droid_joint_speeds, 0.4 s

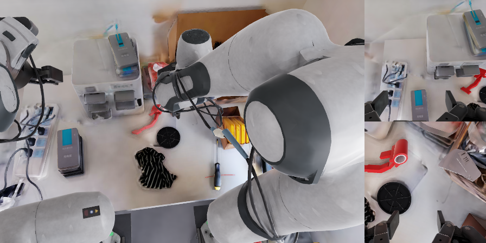R joints 17 -6 -2 -155 1 148 -15, 383 -115 119, -2 0 -100, 49 -87 -1, 62. L joints 8 -63 5 -164 -2 128 11, 345 278 377, 45 -1 -89, -1 -100 1, 89. Camera -91 5 934, 47 -11 -88, -12 -99 7

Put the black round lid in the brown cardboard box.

[0.06, 0.22, 0.04, -0.07, 0.03, 0.29, 0.07, 0.31, 0.00, 0.00, 0.00, 0.00, 0.00, 0.00, 0.00, 0.00]
